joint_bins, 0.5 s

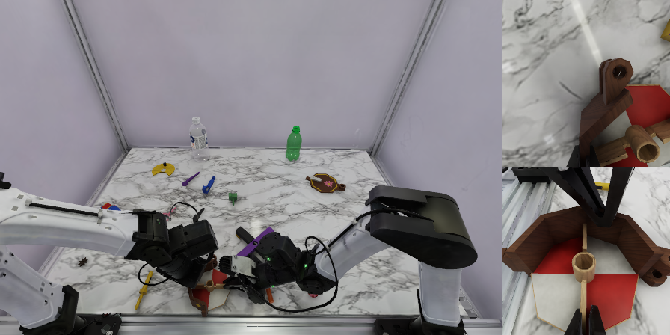R joints 71 114 43 39 -17 -10, 108 53 28, 0 86 -51, 100 0 0, 4. L joints -70 87 49 -41 -10 -46, 126 147 47, 24 -10 -97, -39 -92 0, 7. Camera -174 1 659, 77 -1 -64, 0 -100 1

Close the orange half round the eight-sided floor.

129 127 129 126 128 128 38 128 128 128 128 128 128 0
